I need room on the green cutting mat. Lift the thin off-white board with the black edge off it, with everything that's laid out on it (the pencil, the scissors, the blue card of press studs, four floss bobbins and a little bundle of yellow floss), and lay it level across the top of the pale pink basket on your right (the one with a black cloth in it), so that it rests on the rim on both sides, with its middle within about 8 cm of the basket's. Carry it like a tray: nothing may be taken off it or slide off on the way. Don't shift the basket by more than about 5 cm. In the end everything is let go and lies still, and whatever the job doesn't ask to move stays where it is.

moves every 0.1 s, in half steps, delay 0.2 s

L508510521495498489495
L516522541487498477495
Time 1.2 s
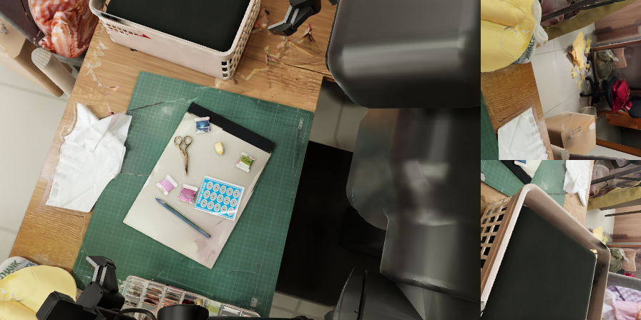C577 R512702381418557498498501600107e629644342 L419701238428555542552501586107e542669216

L515518566488500479491e461498495
L514518569489500482494e462498497
L515520560489502484500
L516518562491502484494
L517522566491500482494
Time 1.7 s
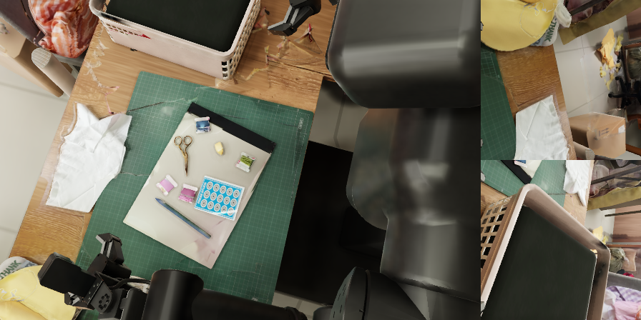C577 R512702381418557498498501600107e629644342 L424708249439571534550501587098e536669217

L515522566491500484500
L515520566491500484493e458498533
L517524566491500482495e455494538
L513520561491500484500
L514520563491500484500
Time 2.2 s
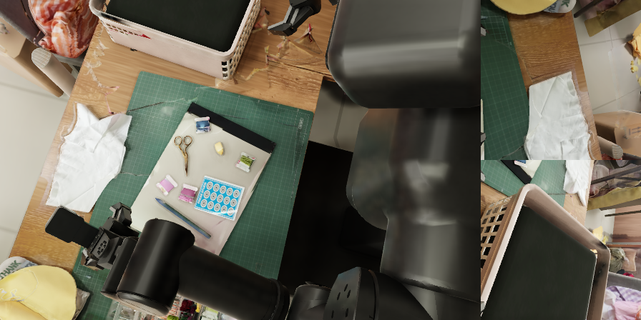C577 R512702381418557498498501600107e629644342 L430715264452584526549500587089e528669225

L517524566491500482500
L514522565491500484500
L514530565497502488500
L509522537498500494500
L500506508
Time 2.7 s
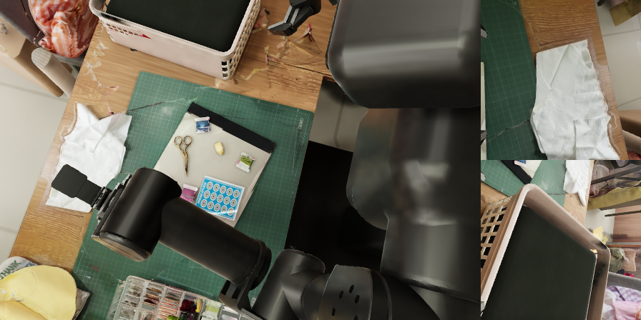C577 R512702381418557498498501600107e629644342 L434722279464591520549500587088e520668238

L496498499
L498498499
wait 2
L504516520
L512534542
L518544549496500495500
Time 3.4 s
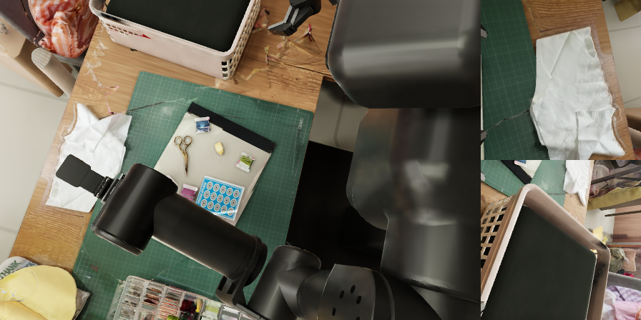C577 R512702381418557498498501600107e629644342 L435724283466592519549500587088e518667239

L518542549496500493500
L511530538
L510526528496500493500
L510524526492500488500
L503518524493500490500
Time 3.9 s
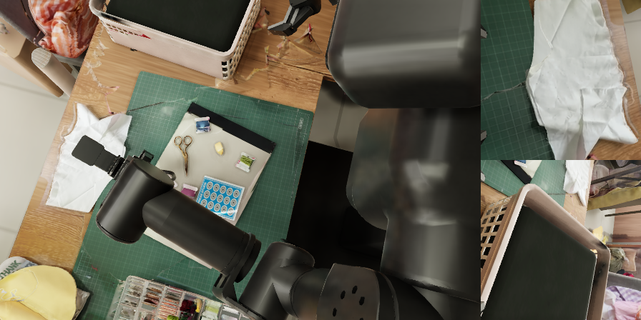C577 R512702381418557498498501600107e629644342 L439733294469594517548499588088e515666241

L499512519494500493500
L502512514
L501510510496500495500
L505512509495500491500
L500510508493500492500
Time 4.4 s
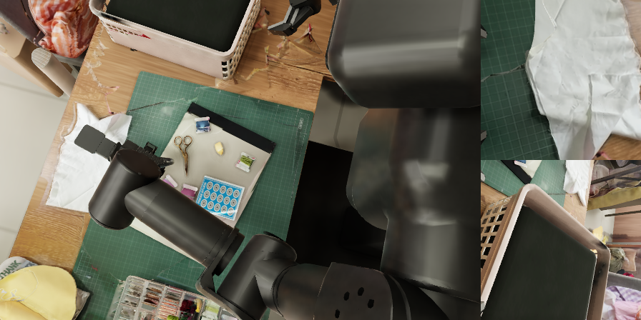C577 R512702381418557498498501600107e629644342 L441738298477596513547500588088e507662243

L498510507493500492500
L498510507493500492500
L497504503496500495500
L496500499
hold
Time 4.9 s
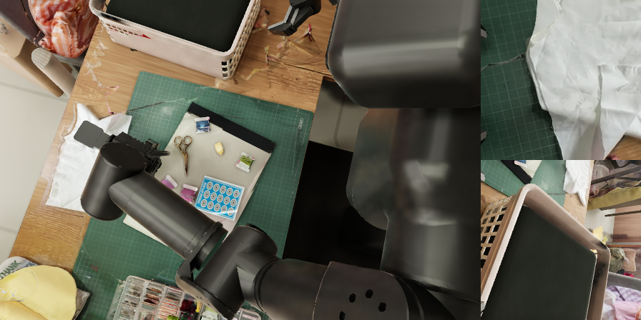C577 R512702381418557498498501600107e629644342 L442741300485598508546500589088e500657246

hold
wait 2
L502504501
L504508501
L506510498
L508512498498502501500e490496486
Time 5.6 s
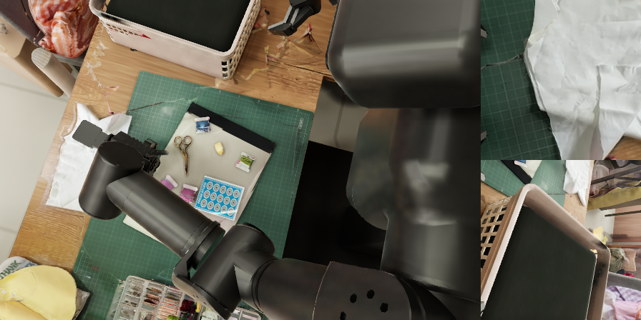C577 R512702381418557498498501600107e629644342 L441741301485598508546500589088e499656246

L506514498e485494484
L497514488
L496510495
L499512498
L500512500
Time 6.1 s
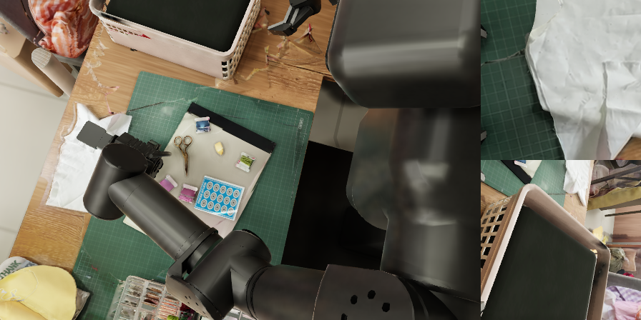C577 R512702381418557498498501600107e629644342 L442744301485599508547500588088e497655244

L500510500e486492494
L500500500
L500500500
L501496502
L499496502
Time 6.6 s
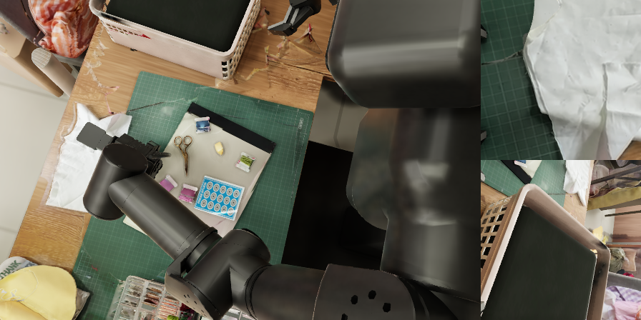C577 R512702381418557498498501600107e629644342 L442745300485599508547501588088e497655245

hold
L501500502
L502502501502500501500
L502504501
L503506497
L505506496e488494489
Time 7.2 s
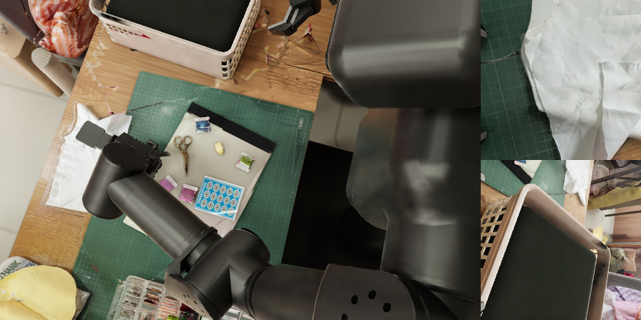C577 R512702381418557498498501600107e629644342 L441744301484598509547500588088e497655245

L503508497e486492487
L495508489
L500506492
L500500500
hold
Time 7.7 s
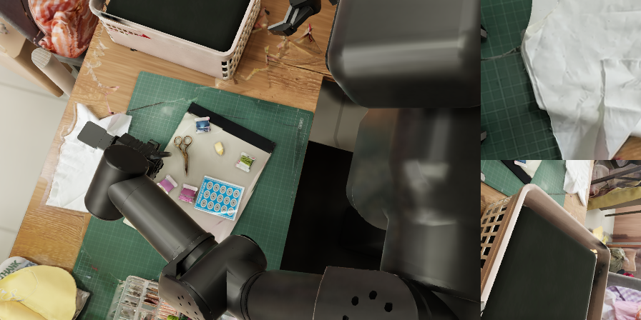C577 R512702381418557498498501600107e629644342 L442745301484598509547499588088e496654243

L502498499
hold
hold
hold
hold
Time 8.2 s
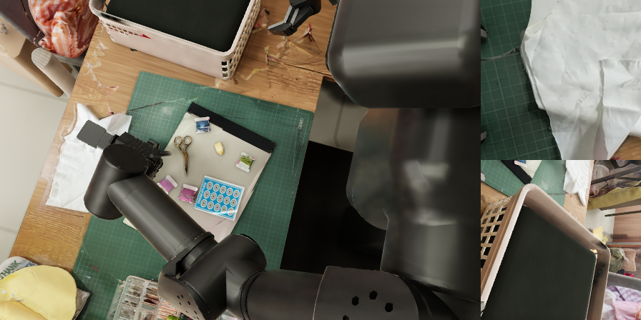C577 R512702381418557498498501600107e629644342 L442745301484598509547500588088e496654243

L505504494
L509506489
L514506483499498498500
L516504485
L522504481499496498500
L525504478499494498500e514514461
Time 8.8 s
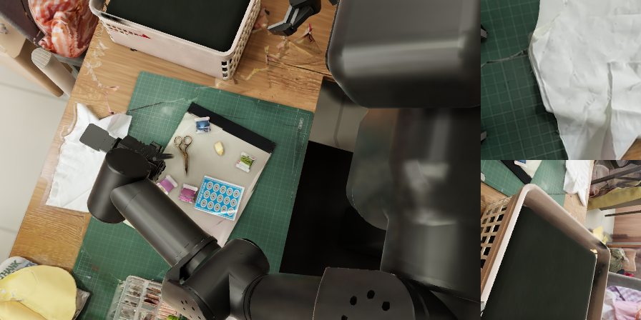C577 R512702381418557498498501600107e629644342 L443745300484598509547500589088e497656241

L532506472499492498500e518516455
L529506464498492501500
L540506466500490500500
L546506464500488500500
L550508465499488498500
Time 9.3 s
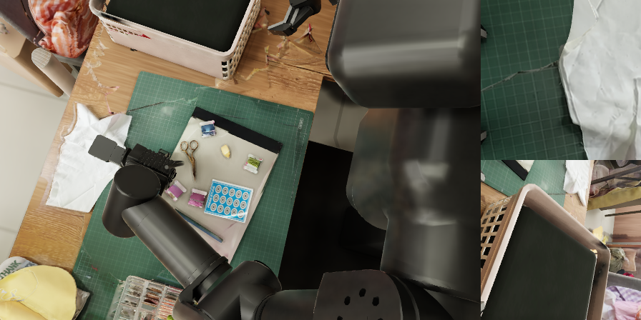C577 R512702381418557498498501600107e629644342 L449745294484598508541500591088e502660232

L549508467499488498500
L549506469499488498500e539512453
L551504469499488498500e538510452
L550506465498492501500
L552506470499492498500
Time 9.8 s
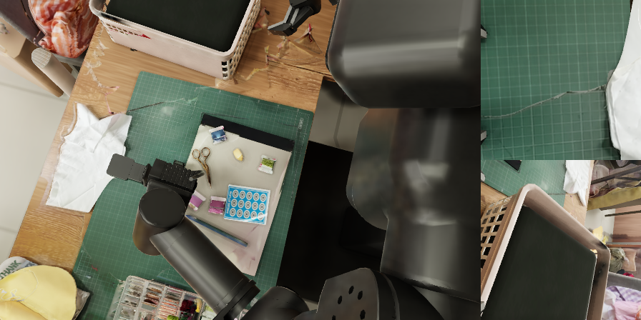C577 R512702381418557498498501600107e629644342 L460745287483598506530499596088e513665223

L552506470499488498500
L552506472499488498500
L537506483499494498500
L533504484499494498500
L532504482500492500500
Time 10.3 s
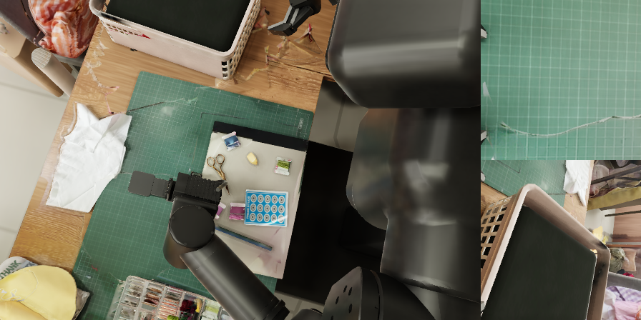C577 R512702381418557498498501600107e629644342 L471745280483598504521500598088e524667214

L535506484499494498500
L527504486499496498500
L524504489499496498500
L522504490500496500500
L521504492500496500500
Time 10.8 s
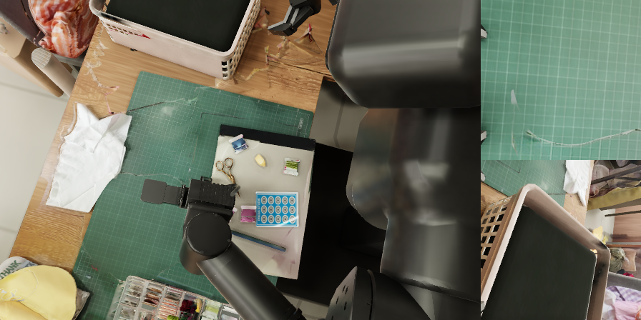C577 R512702381418557498498501600107e629644342 L477745277482598504516499599088e530668211

L520504490
L520504490499496498500
L518504491
L511504495
L507504496
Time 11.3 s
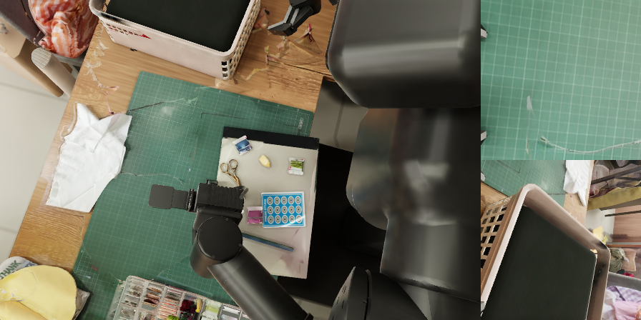C577 R512702381418557498498501600107e629644342 L480745276482598503513499599088e534667209

L505504496
L505504496
L505504496
L505504496
L503504497
L503504497
L498468499
L488434501
L505426490518496503491
L532436474535492507491
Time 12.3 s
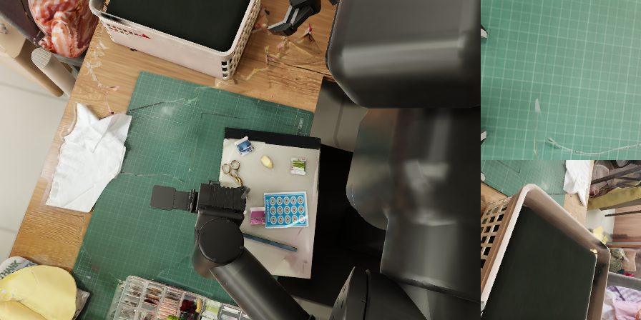C577 R512702381418557498498501600107e629644342 L482741275484599502513500599088e536666207

L557458452534492503487
L561468451530494502491
L545478460521496500495
L546486458521494500492
L550484456528492502493
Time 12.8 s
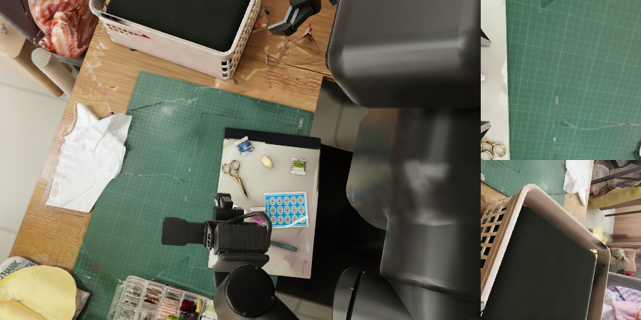C577 R512702381418557498498501600107e629644342 L490728269480594528508473596073e549657189

L550492456521496500495
L552492456521496500491
L552486456528494502492e566424462
L550494458520494498494e557436475
L552496456520492498491
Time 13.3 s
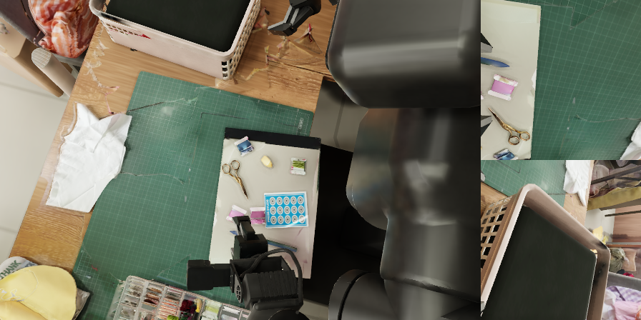C577 R512702381418557498498501600107e629644342 L500724260476584549505451587062e563642176

L551492454528492502492
L551500454518494499495
L551504454518496499492
L550502456528494502493
L546508458521494500495
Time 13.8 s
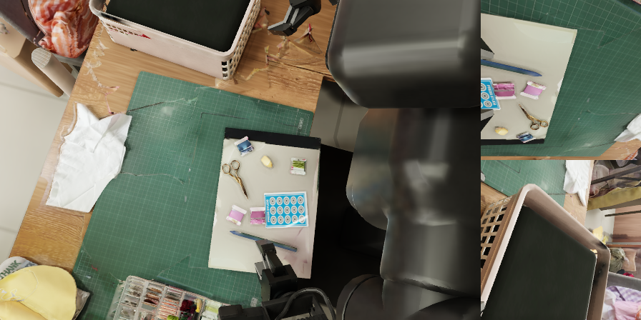C577 R512702381418557498498501600107e629644342 L512721251472571565501433574051e575627171

L546508458521494500494
L547504455528492502495
L544510458521494500500
L545510462521494500500
L549504459528494502500
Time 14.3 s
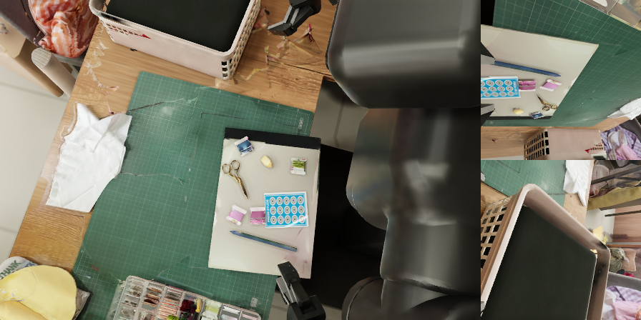C577 R512702381418557498498501600107e629644342 L524722240467553579500417556042e580621171

L544508464523494500500
L538516466523494502500e511530524
L539520464530492504500e509548531
L531522470521492500500
L513542486521494502500
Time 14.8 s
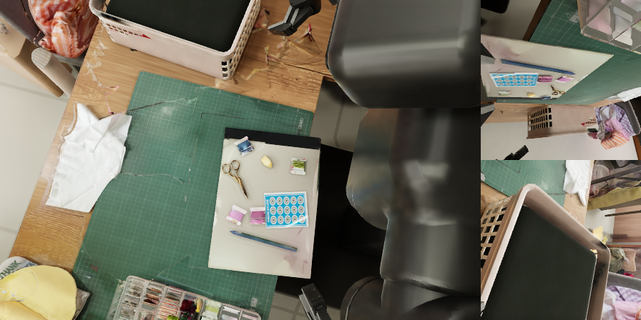C577 R512702381418557498498501600107e629644342 L536723231463532587499406534041e582624175

L501552496526494505500
L494558502522494504500
L487532506511498503500
L485526506509498504500
L491526505513498502500
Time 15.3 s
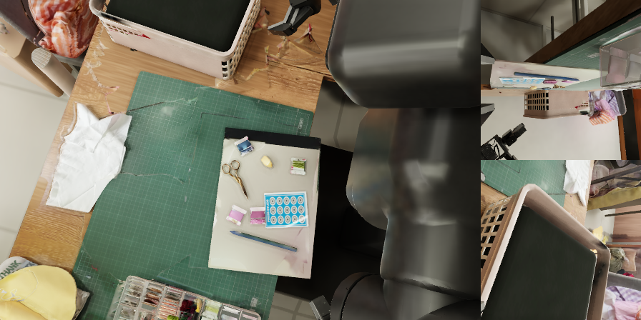C577 R512702381418557498498501600107e629644342 L541733226458514590498401515041e578641183

L492530509513496502500
L490524507511498503500
L490520507509498502500
L488516508507498502500
L492514507507498502500
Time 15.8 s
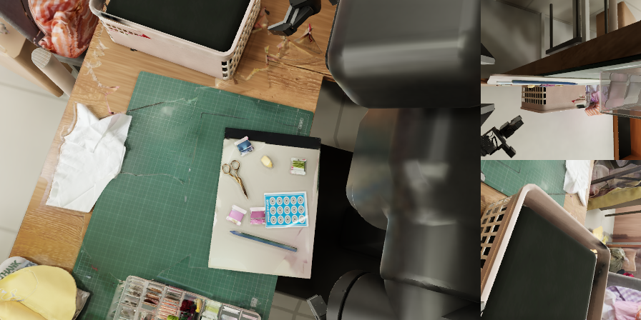C577 R512702381418557498498501600107e629644342 L541739226456505590499400505041e571651190

L492514507507500502500
L492516507507500502500
L490510507
L490504507
L493500506
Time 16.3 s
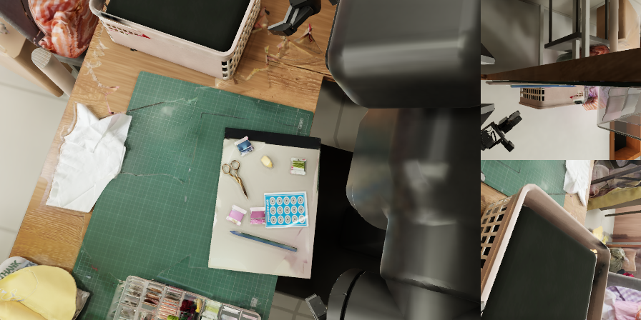C577 R512702381418557498498501600107e629644342 L541742226455500590499400500041e565658196

L497500505
L497498505
L495498506
L497500503
hold
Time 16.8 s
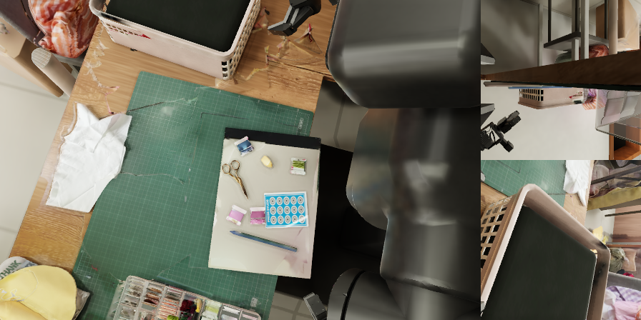C577 R512702381418557498498501600107e629644342 L540742227455500589499400499041e563659197

hold
hold
hold
L490498530
L482496553499498502500
L489494543
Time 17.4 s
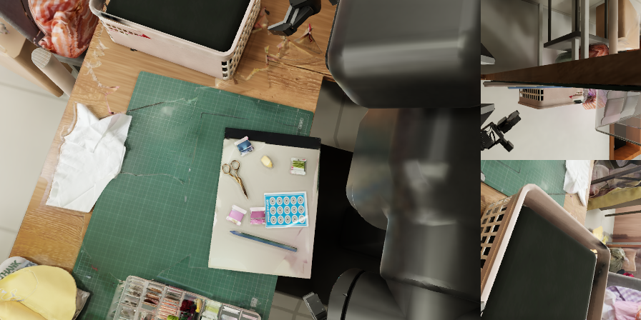C577 R512702381418557498498501600107e629644342 L539743228456500590500400500041e564659197

L493496533499498498495
L486498531499498498495
L486496529
L490500524
L493500519
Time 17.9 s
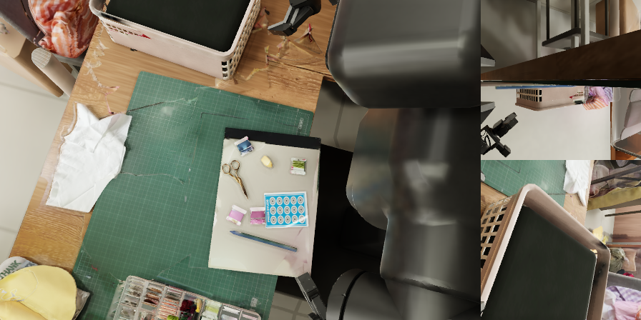C577 R512702381418557498498501600107e629644342 L535742239455500589501400500037e569657197

L494500514
L495500512
L495500510
L495502512
L495502512
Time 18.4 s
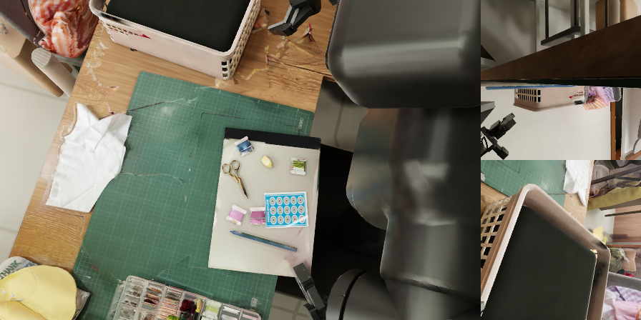C577 R512702381418557498498501600107e629644342 L533742244455499589501400500037e569657198

L496500509
L497500503
hold
hold
hold
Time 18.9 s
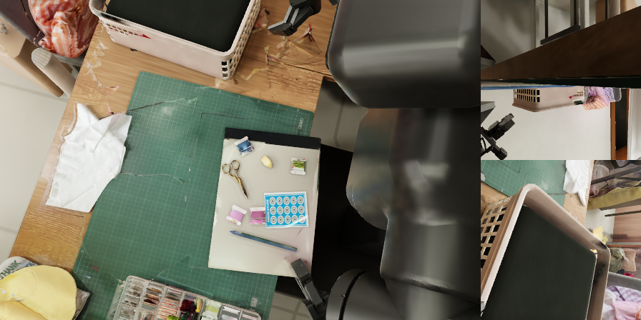C577 R512702381418557498498501600107e629644342 L532742246455499589501400500037e570657198

L502502499499500498464
L502502499499500498464
L502500499500500500476
hold
hold
hold
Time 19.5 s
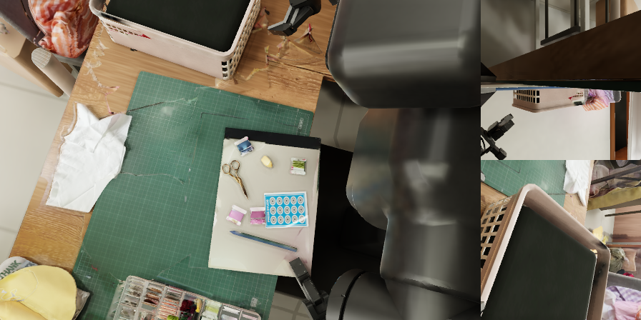C577 R512702381418557498498501600107e629644342 L532742246455500589500400500004e570657198

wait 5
L498490501
L496478501
L492460500502500501497
L487448499
L484434503504500501497
L482422503506500500497
L469414515
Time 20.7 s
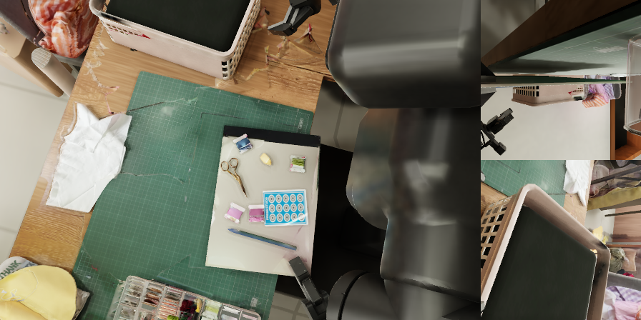C577 R512702381418557498498501600107e629644342 L530734247455499589500400499005e575651193

L456410527504502501496
L447426534505502503497
L448450536503504503497
L448460536
L442462538e493510504
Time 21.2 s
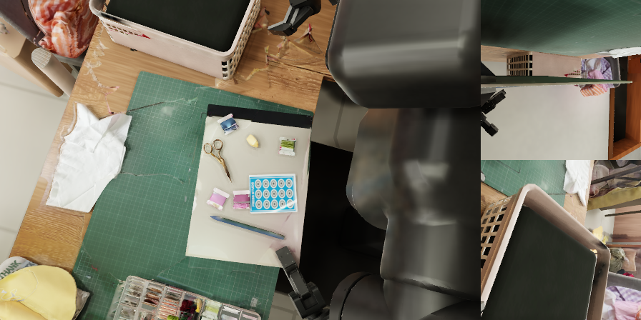C577 R512702381418557498498501600107e629644342 L521716253456497590500400496005e579642185

L437462541501502504497
L435462542503502503497
L437462541503504503497
L437464541
L437462541
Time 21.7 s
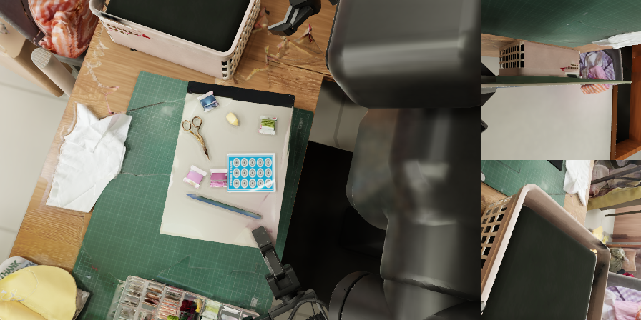C577 R512702381418557498498501600107e629644342 L508708263458497591499400496005e577644185

L437460541503502503497
L437460543503504503497
L437460543501504504497e475532522
L441462546e474532526
L439460547504502505497
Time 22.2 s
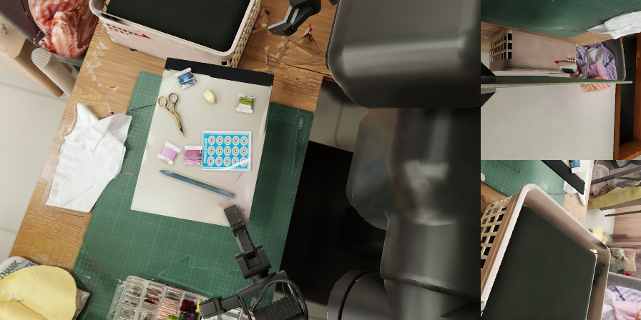C577 R512702381418557498498501600107e629644342 L495702273461497592498400497005e570650187

L441462548504504505497
L450466558503504503497
L459470566
L466472570505504503497
L473478572505506503497
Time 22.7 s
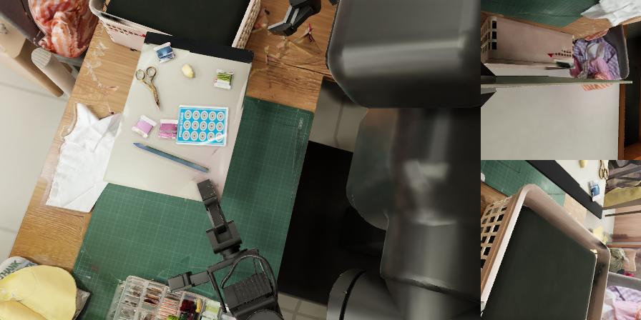C577 R512702381418557498498501600107e629644342 L483696285463498593499400497005e563657193

L480484574502504501497
L484486575502504501496
L484488575503504503497
L484488575503504503497
L487488577504504501496
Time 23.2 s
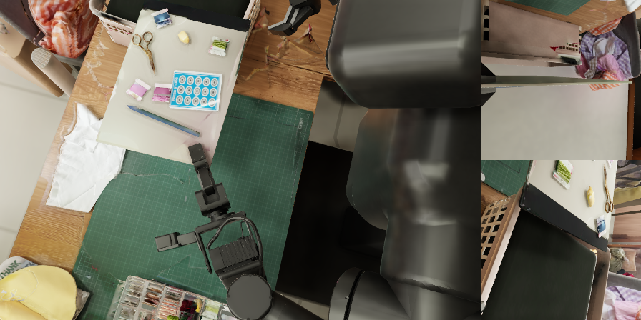C577 R512702381418557498498501600107e629644342 L478694303467497594499400497005e557664203

L487488577502504501496e459516533
L485488577502504501496e454514530
L489488576502506501497
L487488577
L485486577503504503496
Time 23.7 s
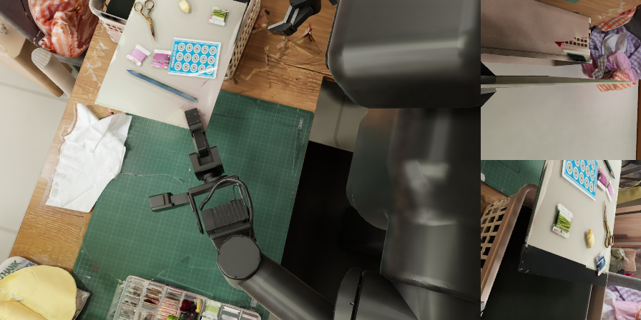C577 R512702381418557498498501600107e629644342 L476694321470497595499400496005e549668213

L487486577503504503497e448508536
L486490575502504501497e442504531
L491496576501506502496
L488496572501506502497
L489488547
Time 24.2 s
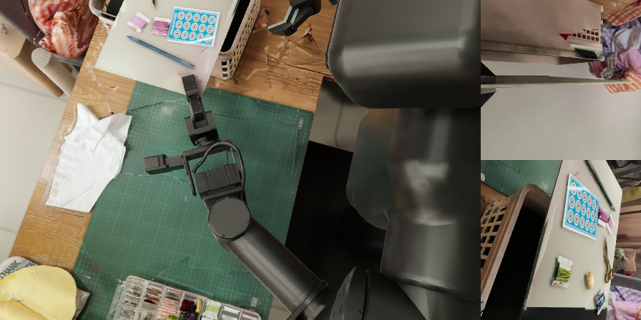C577 R512702381418557498498501600107e629644342 L475695339473497596499400496005e539670222

L490496536e460496512
L493508533e455496511
L499508534
L496502528
L493498525502502501496
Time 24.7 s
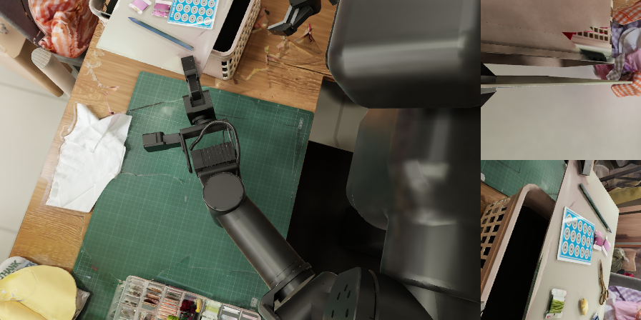C577 R512702381418557498498501600107e629644342 L474698350475497597499400497005e531670229

L493498519e466494506
L494498514e465494500
L498500513
L496500514
L494498514
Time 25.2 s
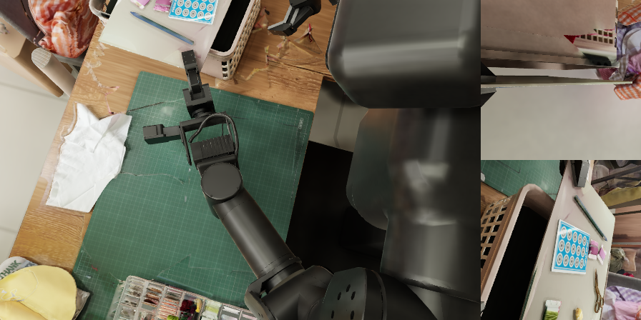C577 R512702381418557498498501600107e629644342 L473700354476497597499400497005e526669232

L495496510e476494503
L495492506e476494496
L497490503
L495490504
L495490504
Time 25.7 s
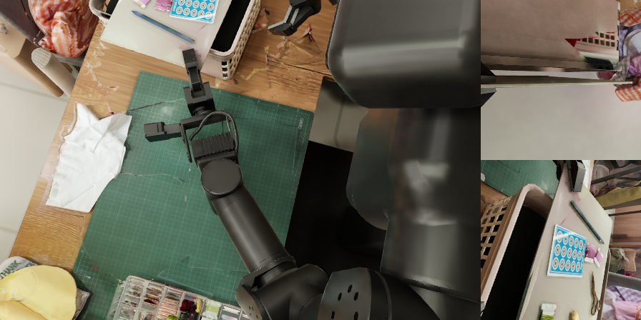C577 R512702381418557498498501600107e629644342 L473702356476497597499400497005e523669233

L495490504
L497490503
L498494501
L498496501
hold
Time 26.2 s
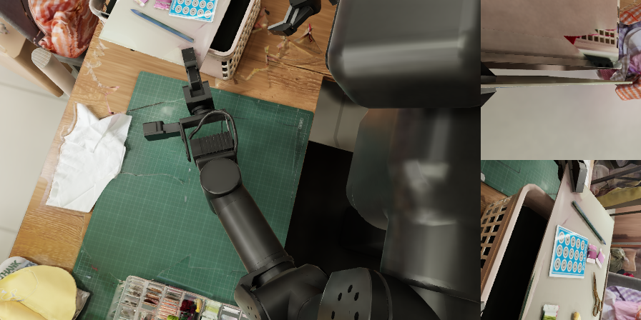C577 R512702381418557498498501600107e629644342 L473701356476496597499400496005e522669233

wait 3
L500510500
L500518500498502501496
L501518502
L502514501496502501496
L505514503e482496497
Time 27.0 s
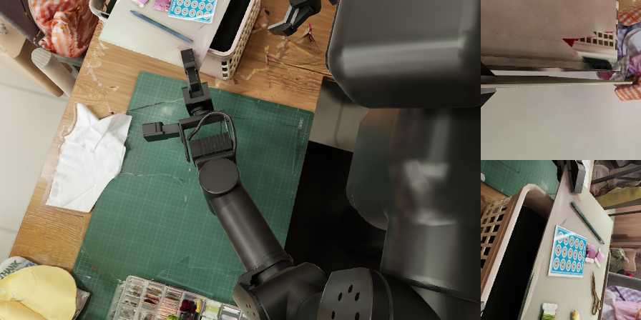C577 R512702381418557498498501600107e629644342 L472703356476497597499400496005e522668234

L504518501496500501496e480494497
L504516499
L502516499
L502518499496502499496
L502514499
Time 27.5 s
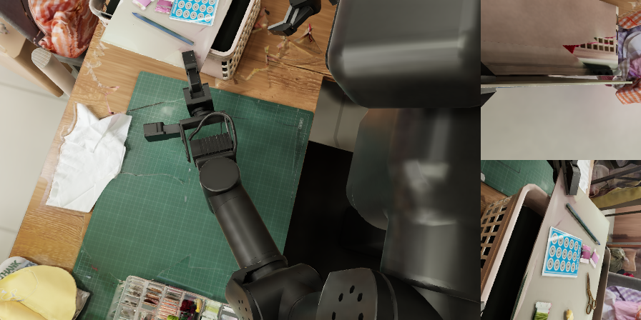C577 R512702381418557498498501600107e629644342 L473705357477498597500400498005e519668234

L502506499
L504506499
L504506499
L504506499
L504506499
L502506499
L502504499
hold
